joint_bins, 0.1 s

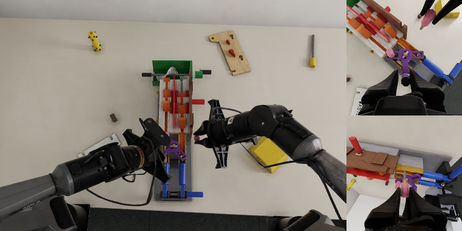R joints 34 80 -53 34 48 95, 211 -42 171, 6 53 -84, -98 -11 -15, 15. L joints -59 73 -39 10 32 -17, 175 64 136, 34 -34 -88, -72 -70 0, 21. Camera -3 12 840, 38 3 -93, 5 -100 -1

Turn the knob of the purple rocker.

130 129 130 138 126 127 0 128 128 128 128 128 128 55
